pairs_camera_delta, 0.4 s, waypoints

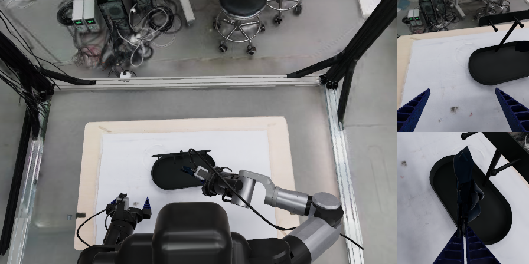R 10 192 1320, -57 -2 82, 42 -86 28, 5. L -254 258 1247, 10 -57 81, 99 10 -6, 103. Camera 1469, -1 -32 -95

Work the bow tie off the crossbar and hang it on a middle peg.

R: position x=-10 y=-6 z=+6 rotation rx=+0.9 ry=-2.7 rz=-0.7 grip=-5
